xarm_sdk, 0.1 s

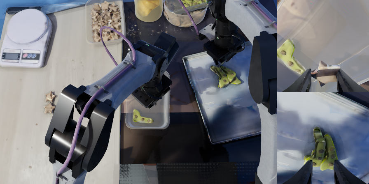R 409 -249 66, -14 -6 -99, 45 -89 -1, 26. L 327 -20 54, -1 0 -100, 59 -81 0, 31. Camera -1 8 860, 41 1 -91, -14 -99 -8
right.set_servo_cartesian([409.3, -248.7, 65.7, -179.7, 8.8, 26.6])
right.set_gripper_position(249)
left.set_servo_cartesian([327.2, -19.9, 53.9, -179.9, 0.5, 36.2])
left.set_gripper_position(292)

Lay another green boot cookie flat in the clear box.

right.set_servo_cartesian([407.9, -243.6, 44.9, -180.5, 9.2, 20.6])
right.set_gripper_position(255)
left.set_servo_cartesian([328.6, -24.2, 32.9, -179.5, 0.4, 34.3])
left.set_gripper_position(273)
